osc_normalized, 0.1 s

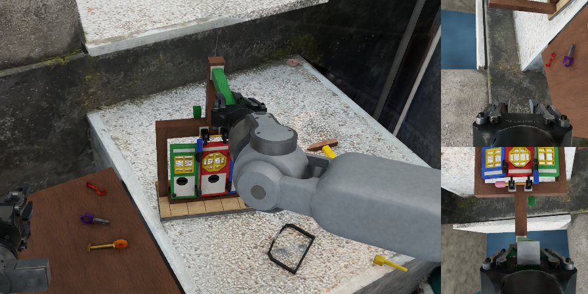R 673 -87 350, 94 12 -31, -12 99 1, 20. L 578 270 185, 94 0 -34, -34 0 -94, 36. Camera 2 3 869, 71 -10 -69, -7 -100 7

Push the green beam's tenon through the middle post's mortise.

[-0.011, -0.002, -0.002, -0.004, -0.008, -0.006, 1.00, 0.000, 0.000, 0.000, 0.000, 0.000, 0.000, 0.29]
